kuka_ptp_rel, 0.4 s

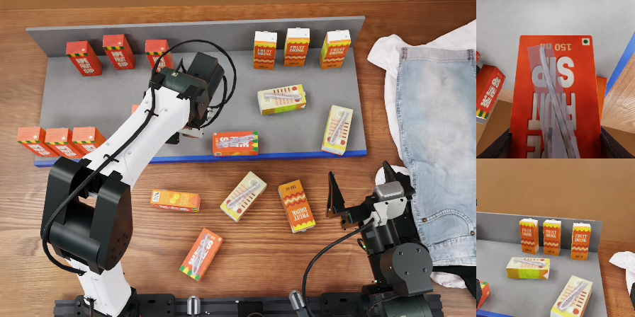R joints 9 -3 0 -4 -2 0, 237 -203 200, 98 19 -2, 19 -98 0, 93. L joints -24 112 86 -65 -42 65, 377 202 131, 26 61 -75, -96 9 -26, 46. Camera 38 2 901, 31 1 -95, -1 -100 -2

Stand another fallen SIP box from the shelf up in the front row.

L: PTP_REL {A1 0.03, A2 2.80, A3 -3.56, A4 3.74, A5 -0.41, A6 3.75}
L: GRIP(39.7)
